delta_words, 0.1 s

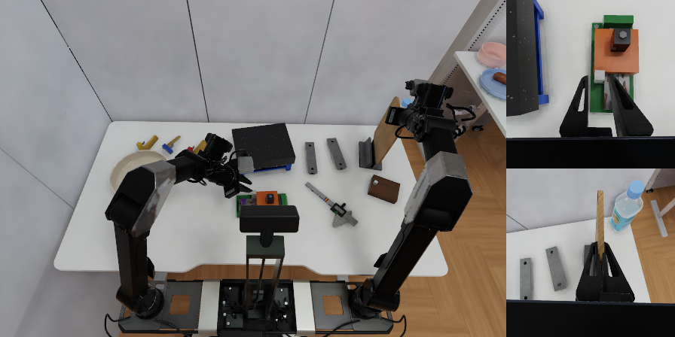R 454 611 613, 15 59 79, 98 1 -19, 6. L -6 763 441, 71 70 7, 8 2 -100, 26. Camera 853, 1 83 56, 100 -1 0

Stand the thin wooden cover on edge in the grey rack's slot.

R right 1 down 1 away 7 tipaway 1 close 6 L right 4 down 4 near 2 tipnear 1 cw 1 close 1
